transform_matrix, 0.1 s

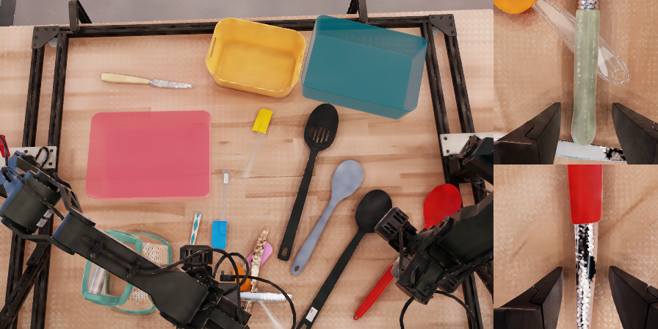R -168 -317 12, 1 0 -100, 71 70 0, 31. L -236 115 14, 1 2 -100, -100 5 -1, 35. Camera -237 16 936, 28 -1 -96, -4 -100 0
right matrix: -0.701 0.713 0.007 -0.168 0.713 0.702 -0.002 -0.317 -0.007 0.003 -1.000 0.012; gripper: 0.031
left matrix: -0.045 -0.999 0.011 -0.236 -0.999 0.045 0.016 0.115 -0.016 -0.010 -1.000 0.014; gripper: 0.035

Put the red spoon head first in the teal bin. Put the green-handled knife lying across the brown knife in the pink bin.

right matrix: -0.702 0.712 0.014 -0.169 0.712 0.702 -0.002 -0.318 -0.011 0.009 -1.000 0.011; gripper: 0.000
left matrix: -0.037 -0.999 0.005 -0.236 -0.999 0.037 0.015 0.115 -0.016 -0.005 -1.000 0.014; gripper: 0.000
